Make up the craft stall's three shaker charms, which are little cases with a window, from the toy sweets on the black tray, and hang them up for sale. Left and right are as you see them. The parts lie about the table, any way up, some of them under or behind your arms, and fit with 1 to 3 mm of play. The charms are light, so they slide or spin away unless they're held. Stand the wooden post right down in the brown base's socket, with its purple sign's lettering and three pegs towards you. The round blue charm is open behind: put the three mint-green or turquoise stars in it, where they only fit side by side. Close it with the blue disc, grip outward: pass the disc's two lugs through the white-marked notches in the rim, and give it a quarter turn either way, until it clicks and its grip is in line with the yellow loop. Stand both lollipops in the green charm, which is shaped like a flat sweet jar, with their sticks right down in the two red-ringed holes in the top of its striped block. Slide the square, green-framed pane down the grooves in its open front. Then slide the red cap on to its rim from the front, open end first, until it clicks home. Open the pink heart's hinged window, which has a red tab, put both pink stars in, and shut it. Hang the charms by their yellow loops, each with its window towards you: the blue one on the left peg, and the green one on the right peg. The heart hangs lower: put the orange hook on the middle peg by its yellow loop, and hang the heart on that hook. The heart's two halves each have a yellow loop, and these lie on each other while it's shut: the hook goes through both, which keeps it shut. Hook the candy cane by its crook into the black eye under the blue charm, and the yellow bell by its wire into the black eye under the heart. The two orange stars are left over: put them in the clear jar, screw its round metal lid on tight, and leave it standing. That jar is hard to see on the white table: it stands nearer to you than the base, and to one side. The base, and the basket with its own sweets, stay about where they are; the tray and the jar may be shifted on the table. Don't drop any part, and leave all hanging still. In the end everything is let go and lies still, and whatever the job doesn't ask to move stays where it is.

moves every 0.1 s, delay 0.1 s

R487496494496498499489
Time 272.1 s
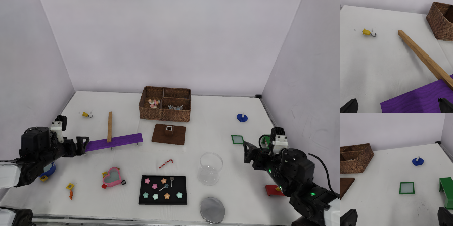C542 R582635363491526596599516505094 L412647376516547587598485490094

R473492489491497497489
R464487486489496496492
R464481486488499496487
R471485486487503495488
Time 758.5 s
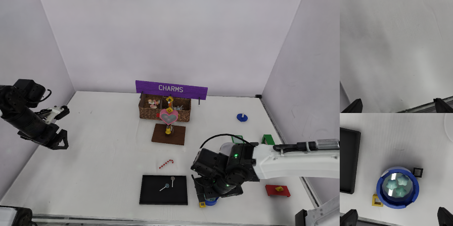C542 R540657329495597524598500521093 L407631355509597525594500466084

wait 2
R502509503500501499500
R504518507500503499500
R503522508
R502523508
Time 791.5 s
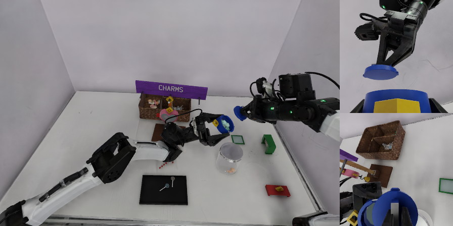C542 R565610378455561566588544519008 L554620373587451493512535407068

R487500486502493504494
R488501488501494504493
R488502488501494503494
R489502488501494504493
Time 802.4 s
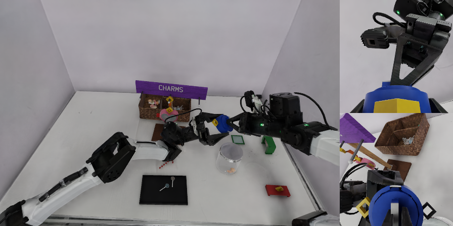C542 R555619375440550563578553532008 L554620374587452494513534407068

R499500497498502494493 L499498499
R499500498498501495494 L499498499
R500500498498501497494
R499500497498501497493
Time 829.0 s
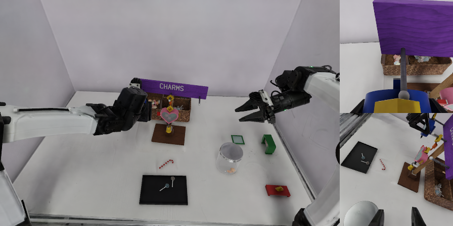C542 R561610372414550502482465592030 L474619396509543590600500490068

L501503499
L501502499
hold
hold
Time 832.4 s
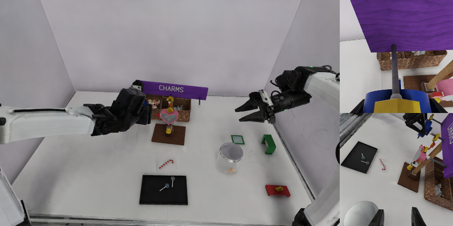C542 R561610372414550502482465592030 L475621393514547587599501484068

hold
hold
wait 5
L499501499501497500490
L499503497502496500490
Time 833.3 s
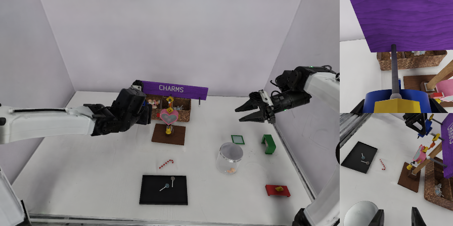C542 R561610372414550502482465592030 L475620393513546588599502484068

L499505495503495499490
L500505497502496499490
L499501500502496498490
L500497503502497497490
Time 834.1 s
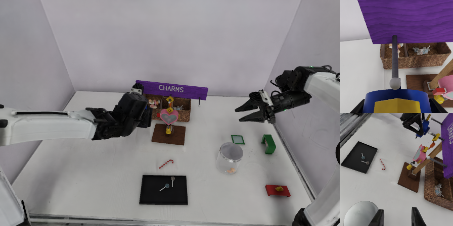C542 R561610372414550502482465592030 L475622392509545589599503488068

L501500502
L501500502
L500502501
L500503501
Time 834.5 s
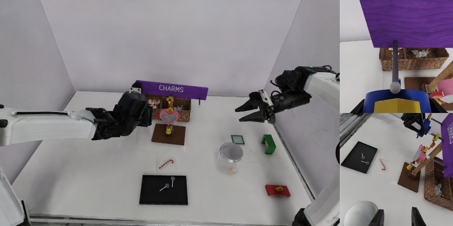C542 R561610372414550502482465592030 L475621392510543590599501488068

L500504500
L500504500
L500503500
L500503500
L500503500
L500503500
L500503500
L499503500
L500503500
L499503500
L500503500
L500503500
L500503500
L500503500
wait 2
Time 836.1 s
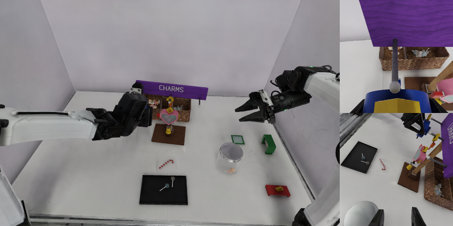C542 R561610372414550502482465592030 L475621392510543590599501488068

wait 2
L498500502
L497501505499499500490
L498501505
L499500506
L500498506
L501495506
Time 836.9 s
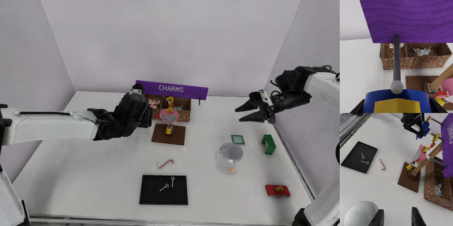C542 R561610372414550502482465592030 L475623393509545589599502489068

L502494506
L503492507
L503491507
L504489508
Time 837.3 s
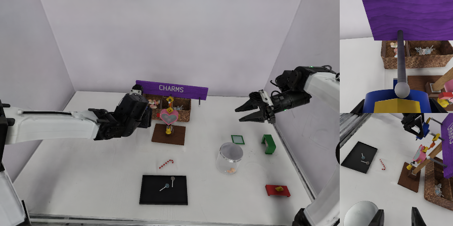C542 R561610372414550502482465592030 L474625394508545589599503490068

L505488508
L506487509502501498490
L506485508502501498490
L506483507502501497490
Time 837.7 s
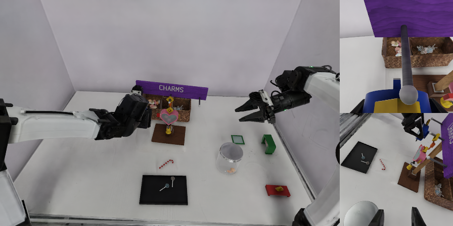C542 R561610372414550502482465592030 L473626394507546588599504490068

L506482506503501497490
L506482506503501497490
L506482506503502497490
L505484505502502498490
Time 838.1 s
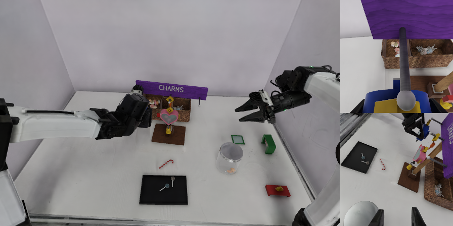C542 R561610372414550502482465592030 L474624395508545589599503490068

L503490503
L503492501
L504494500
L504494500
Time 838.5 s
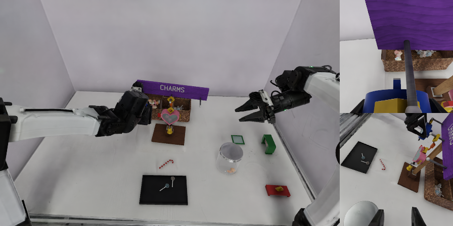C542 R561610372414550502482465592030 L474623396508545589599503490068

L503494500
L503494501
L502494501
L502495501
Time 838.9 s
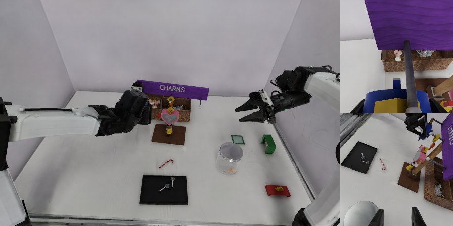C542 R561610372414550502482465592030 L474623396508546589599503489068

L501496500
L500498500
L500498500
L500498500
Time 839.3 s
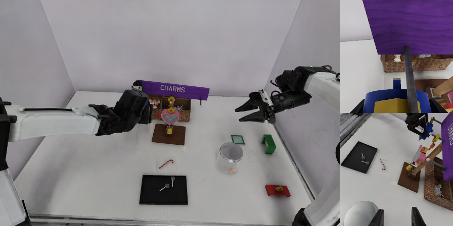C542 R561610372414550502482465592030 L474623396509545589599503489068

hold
hold
hold
hold
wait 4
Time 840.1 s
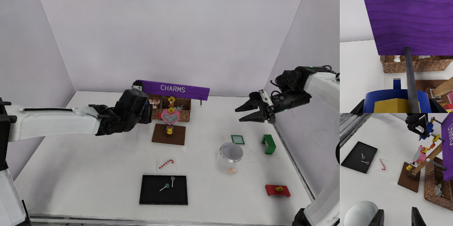C542 R561610372414550502482465592030 L475622397509545589599502489068

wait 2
L502500495
L504499492
L504499491
L504499489500501501490
L504499487
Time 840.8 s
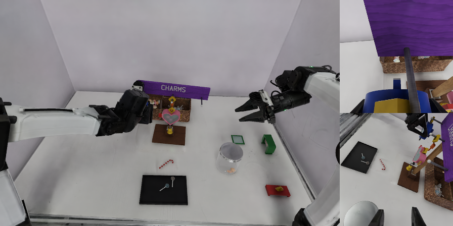C542 R561610372414550502482465592030 L475622396509544589599503489068

L503499488
L502499487
L502499486
L500499487
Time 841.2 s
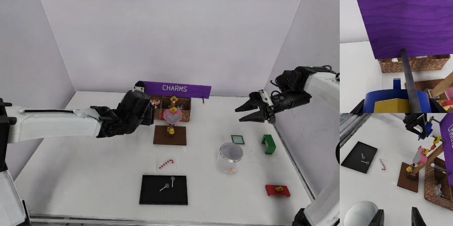C542 R561610372414550502482465592030 L477621394510543590599503488068

L498499488
L496500490
L494501492
L494501492
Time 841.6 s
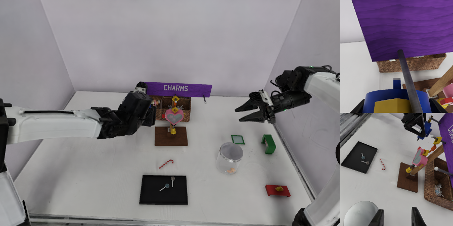C542 R561610372414550502482465592030 L478621393511543590599502487068

L494501492
L494501493
L495502495
L497503498
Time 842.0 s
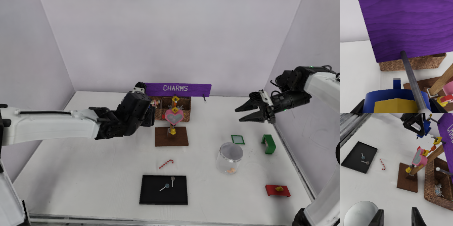C542 R561610372414550502482465592030 L477620391510544589599502487068

L498504499
L499505500
L499505500
L500505500
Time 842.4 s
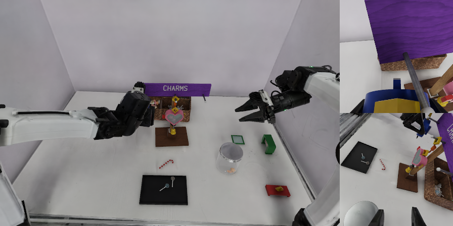C542 R561610372414550502482465592030 L477620391510543590599502488068

L500505500
L500505500
L500505500
L500505500
L500505500
L499503500496500502490
L498502501492499503490
L498502501492499503490
L500498502494499501490
L501501503496499501490
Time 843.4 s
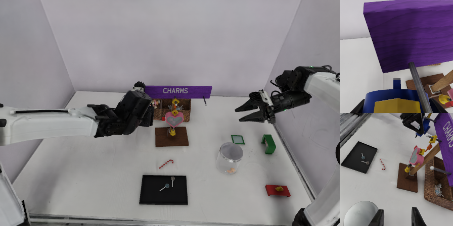C542 R561610372414550502482465592030 L476619391508547588599503489068

L501504503496500501490
L502502504
L503500505
L503500505
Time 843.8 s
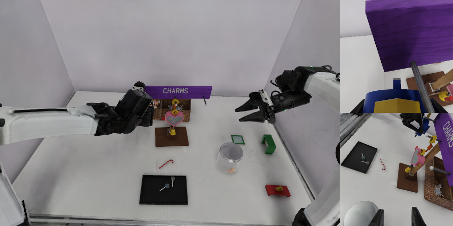C542 R561610372414550502482465592030 L476619390508549587599503489068

L502504503
L500507502
L499506501
L499504501
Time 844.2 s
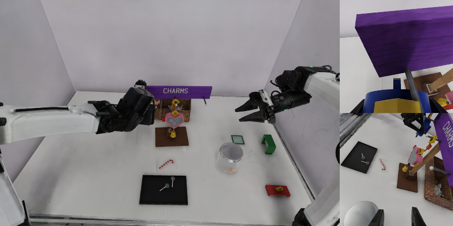C542 R561610372414550502482465592030 L477619391509550586599503488068

L499504501
L499503500
L500503500
L500502500
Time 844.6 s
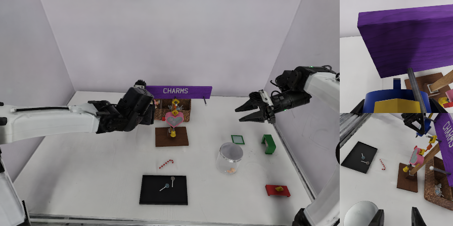C542 R561610372414550502482465592030 L477620391508550586599503489068

L500502499
L500502499
L500502499
L500502499
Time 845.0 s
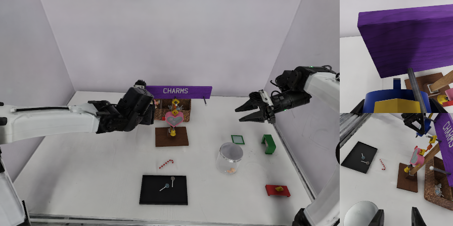C542 R561610372414550502482465592030 L477620391508550586599503489068

L500502499
L500502499
L500502500
L500502500
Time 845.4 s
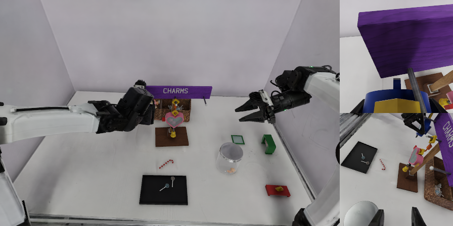C542 R561610372414550502482465592030 L477620391508550586599503489068

L500502499
L500502499
L500502500
L500502500
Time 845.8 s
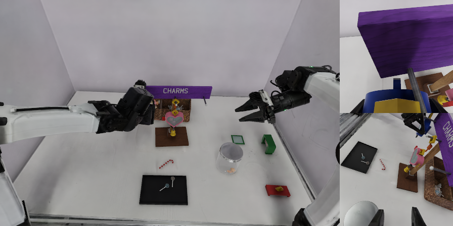C542 R561610372414550502482465592030 L477620391508550586599503489068

hold
hold
hold
hold
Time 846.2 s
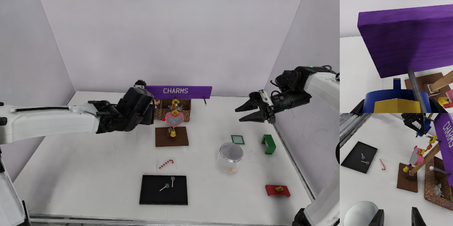C542 R561610372414550502482465592030 L477620391508550586599503489068

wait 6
L498501499
L496501499
L494501499
L492501499
L491501499
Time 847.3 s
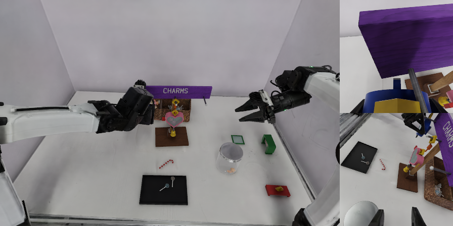C542 R561610372414550502482465592030 L476620391508551586599503489068

L490499499
L491493500503499499490
L492489501504498498490
L494485501504498498490
